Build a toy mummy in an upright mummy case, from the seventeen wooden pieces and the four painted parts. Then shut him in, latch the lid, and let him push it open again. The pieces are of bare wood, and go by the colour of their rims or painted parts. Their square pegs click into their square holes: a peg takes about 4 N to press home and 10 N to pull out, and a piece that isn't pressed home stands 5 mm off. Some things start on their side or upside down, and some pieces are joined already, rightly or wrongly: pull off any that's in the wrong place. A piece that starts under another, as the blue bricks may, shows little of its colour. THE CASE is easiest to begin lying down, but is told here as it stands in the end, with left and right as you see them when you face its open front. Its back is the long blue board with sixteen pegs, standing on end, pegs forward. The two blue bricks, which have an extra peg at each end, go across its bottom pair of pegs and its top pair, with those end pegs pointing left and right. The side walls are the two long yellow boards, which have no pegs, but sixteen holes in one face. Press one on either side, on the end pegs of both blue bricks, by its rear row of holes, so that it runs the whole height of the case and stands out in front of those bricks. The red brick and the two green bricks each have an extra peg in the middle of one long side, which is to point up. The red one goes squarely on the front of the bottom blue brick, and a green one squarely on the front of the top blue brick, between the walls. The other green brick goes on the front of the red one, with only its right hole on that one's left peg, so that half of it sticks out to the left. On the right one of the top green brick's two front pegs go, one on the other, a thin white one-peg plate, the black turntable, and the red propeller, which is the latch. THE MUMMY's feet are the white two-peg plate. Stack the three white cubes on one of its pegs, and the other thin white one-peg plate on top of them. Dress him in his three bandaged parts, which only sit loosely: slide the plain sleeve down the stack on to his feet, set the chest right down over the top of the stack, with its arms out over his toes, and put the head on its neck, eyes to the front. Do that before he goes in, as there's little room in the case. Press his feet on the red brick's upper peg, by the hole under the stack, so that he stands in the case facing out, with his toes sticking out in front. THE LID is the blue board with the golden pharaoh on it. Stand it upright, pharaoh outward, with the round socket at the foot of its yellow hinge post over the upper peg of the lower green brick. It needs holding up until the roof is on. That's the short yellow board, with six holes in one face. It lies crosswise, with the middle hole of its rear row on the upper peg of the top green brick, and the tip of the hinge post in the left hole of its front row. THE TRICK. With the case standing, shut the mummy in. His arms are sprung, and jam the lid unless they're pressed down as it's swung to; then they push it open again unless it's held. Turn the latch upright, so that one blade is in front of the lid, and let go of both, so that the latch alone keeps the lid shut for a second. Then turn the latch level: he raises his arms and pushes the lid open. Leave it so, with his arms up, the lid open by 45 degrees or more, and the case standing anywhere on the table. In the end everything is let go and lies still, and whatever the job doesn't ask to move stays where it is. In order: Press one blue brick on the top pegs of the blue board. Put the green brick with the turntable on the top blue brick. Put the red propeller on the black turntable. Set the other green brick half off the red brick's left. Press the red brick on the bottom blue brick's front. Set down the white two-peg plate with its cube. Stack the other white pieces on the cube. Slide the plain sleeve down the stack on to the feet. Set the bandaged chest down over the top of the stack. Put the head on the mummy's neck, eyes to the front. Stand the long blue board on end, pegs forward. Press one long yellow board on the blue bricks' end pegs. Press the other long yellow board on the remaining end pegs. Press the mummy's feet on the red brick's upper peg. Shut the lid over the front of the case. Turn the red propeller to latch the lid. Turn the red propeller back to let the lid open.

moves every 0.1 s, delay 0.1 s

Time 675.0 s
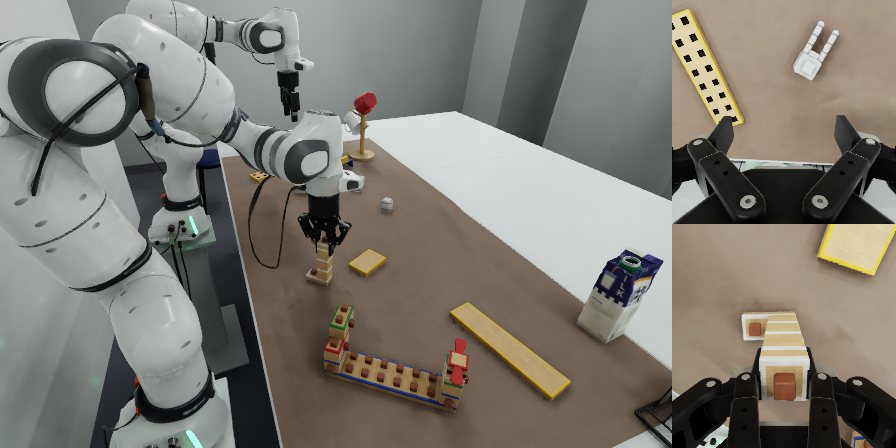C532 R492641436499600499591500459032e419526357 L459598581500600501539500408088e355531522

R498499502
R499499502
hold
hold
R502499501
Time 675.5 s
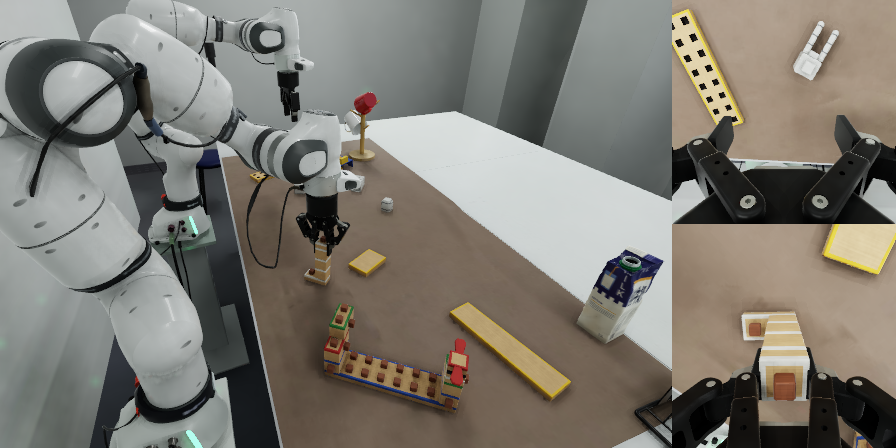C532 R491641436499600499591500459032e419526357 L459598581500600501539500408088e355531522

R502499501
R502499501
R502499501
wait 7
R501501500500500500540 L500500500500500500482
R500501500500500500540 L500500500500500500482
R500501500500500500540 L500500500500500500484
R500501500500500501540
